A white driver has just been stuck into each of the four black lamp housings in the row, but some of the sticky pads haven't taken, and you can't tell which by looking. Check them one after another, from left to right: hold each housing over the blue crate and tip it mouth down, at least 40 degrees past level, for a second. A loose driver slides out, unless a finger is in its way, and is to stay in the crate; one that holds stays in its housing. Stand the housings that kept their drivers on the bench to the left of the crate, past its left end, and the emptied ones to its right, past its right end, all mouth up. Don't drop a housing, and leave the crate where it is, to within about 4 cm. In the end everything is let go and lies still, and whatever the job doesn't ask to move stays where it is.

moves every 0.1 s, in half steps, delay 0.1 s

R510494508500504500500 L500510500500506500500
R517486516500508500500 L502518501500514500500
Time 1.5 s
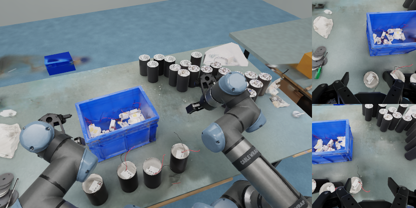C546 R542677413483587545594501535087 L410679361484589543594500535088

R543468537502518501500 L503538503500528500492
R564450556504528502500 L505554504503538499492
R598430577505540504500 L507574505503554499485
R628414595505548504500 L506590507503566499485
R666400606507558503500 L508602507503574499482
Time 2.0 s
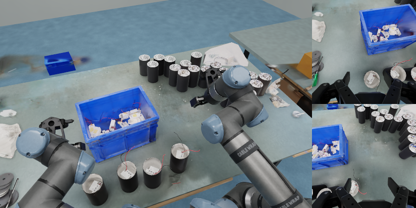C546 R551670421488587548597501522087 L411686362493589546599500517080

R696390614507564503500 L508612507503580499486
R731388611509570504500 L508616507504584500482
R757386606510572502500 L508618507505586498486
R781392588510574502500 L510618506505586498482
R798396574510574502500 L510618506505586498485
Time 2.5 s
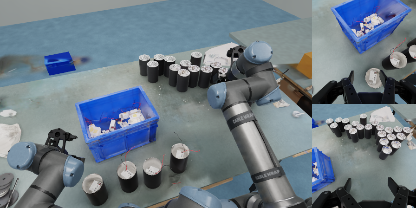C546 R583654438505584553599502488087 L411703363513588546597499474062

R801406551511572500500 L510618506505586498482
R800416531509568499500 L510618506503586497485
R776430511509562499500 L510610506503578499484
R754440495507556499500 L509600504503572499488
R704456486507544499500 L507582503503558499489
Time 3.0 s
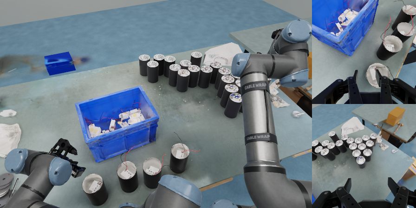C546 R626641444523582552589504454087 L413720364532587537577499436044

R660466483504534500500 L506566502503548499492
R605478486503522499500 L504546502503532499495
R564486491503512499500 L502528501500520500500
R535494495500506500500 L502516501500512500500
R519498497 L500508500
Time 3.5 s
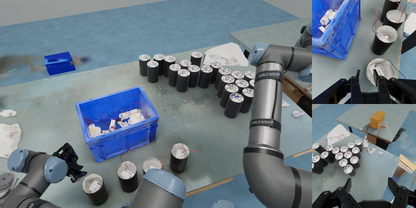C546 R645637442531581550582505442087 L413728364539587531563500422036

R509498499 L500504500
R504500500
hold
hold
hold
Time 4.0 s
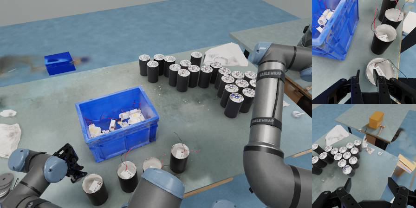C546 R646637442531581550581505442087 L413728364539587531561500421036

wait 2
L503516503
L507532505
L513562510500498500494
L518588514500498500494
L520592515500498500492
L518590514
L515566510501500498467
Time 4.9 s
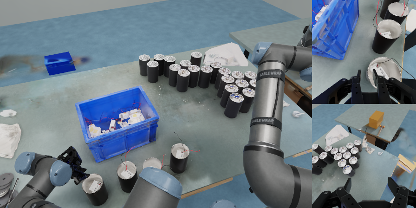C546 R646637442531581550581505442087 L415738366539587531562500421030

L510544506501500498470
L507526503501500498471
L506512502500500500472
L504506500500500500481
L503502499500500500494
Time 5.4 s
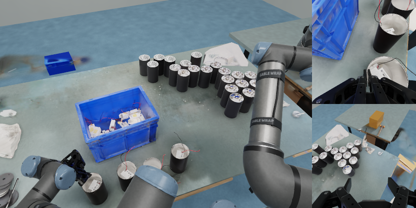C546 R646637442531581550581505442087 L416743367539587531562500421006

L503486499498500499494
L503468499498500499494
L503434499
L500400500
L500396500
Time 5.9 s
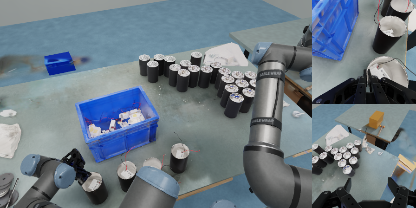C546 R646637442531581550581505442087 L416739367539587531562500421006

L501400498
L501426498
L503452499
L501472498
L500484500
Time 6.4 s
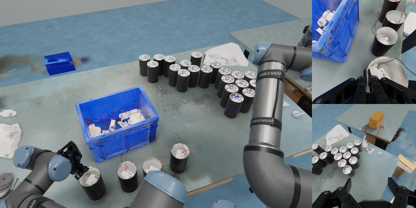C546 R646637442531581550581505442087 L416727367539587530562500421006

L500490500
L500494500
hold
hold
hold
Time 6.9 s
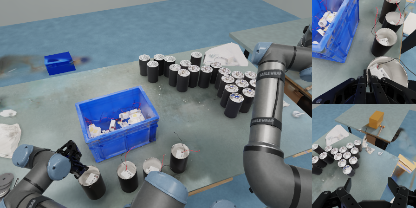C546 R646637442531581550581505442087 L416726367539587531562500421006

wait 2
L499486502502500501494
L501468503
L501432507505502504494
L502400512509502506494
L502360520513502510494
L505330530518504514494
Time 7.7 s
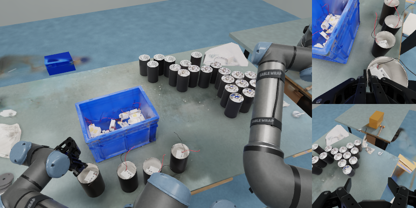C546 R646637442531581550581505442087 L416717368538587532562503421006

L509314551526504521494
L512306572533506526494
L518314598542508534494
L522324621548508541494
L525346642557510547494
